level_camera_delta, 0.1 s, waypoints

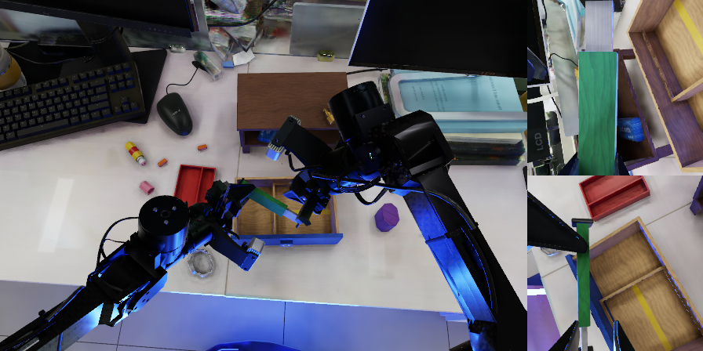R 47 577 209, -55 83 5, 45 25 86, 24. L -31 608 213, 68 38 62, -29 92 -25, 22. Camera 769, 0 93 37, 100 0 0

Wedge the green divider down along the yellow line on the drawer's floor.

R501500501500501500501 L512491516513505497478
